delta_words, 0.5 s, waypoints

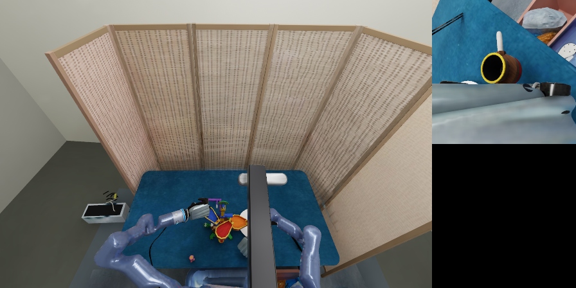R 227 1234 332, 66 74 10, -55 57 -61, 13, tips -32 88 127, -29 124 129, -28 83 92, -42 84 79, -72 97 93. L -84 982 485, -4 67 74, 100 6 0, 13, tips 15 87 120, 13 123 123, 15 85 84, 29 85 71, 58 99 87. Camera 1302, 0 72 70, 100 0 0

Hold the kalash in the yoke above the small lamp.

R right 5 down 24 away 2 cw 3 close 13t500500500i500501500 L right 0 open 4t500500500i500500500l500500500
